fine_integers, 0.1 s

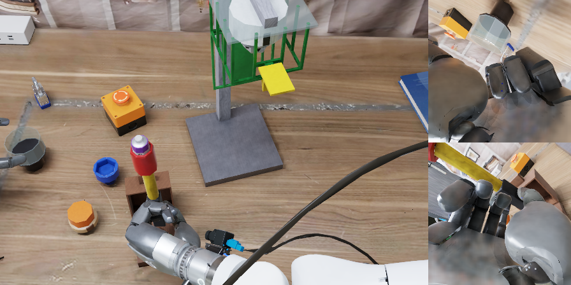R 429 137 129, 97 16 -18, 15 -99 -7, 17, tips -44 -147 236, -46 -177 238, -11 -127 172, 11 -127 167, 23 -134 139. L 551 441 113, 41 -64 -65, 82 57 -3, 90, tips -87 114 217, -89 225 216, -32 148 127, -13 150 125, 2 166 111. Camera -5 -6 892, 60 6 -80, 7 -100 -2
42910,13719,12867,-22964,-1066,-19117,1717,-4397,-14676,23612,-4611,-17707,23774,-1078,-12745,17234,1068,-12662,16654,2279,-13408,13950,55100,44114,11264,10688,20784,-5345,8992,-8729,11404,21680,-8879,22498,21561,-3222,14843,12745,-1281,15045,12502,188,16591,11137

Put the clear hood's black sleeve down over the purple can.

42919,13723,12881,-22961,-1082,-19108,0,-4414,-14652,23624,-4585,-17647,23756,-1076,-12745,17250,1070,-12662,16669,2279,-13408,13950,55639,45179,10455,10579,21076,-4935,9226,-8713,11454,21698,-8851,22430,21590,-3218,14835,12757,-1279,15041,12508,189,16587,11139
